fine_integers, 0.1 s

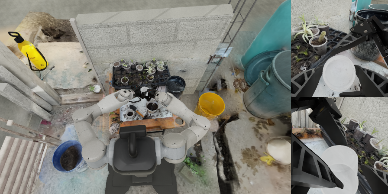R 553 -96 180, 66 58 -48, 75 -54 38, 77. L 550 -83 200, 52 -67 -53, -79 -61 0, 56. Camera -151 -49 1328, 49 -3 -87, -8 -100 -1
55261,-9556,17999,-21644,-14285,-15145,7686,54971,-8312,19998,21839,-10694,12015,5616

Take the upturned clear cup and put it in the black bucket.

55545,-9283,17794,-21637,-14297,-15152,7439,54976,-8314,20006,21816,-10698,12020,5334
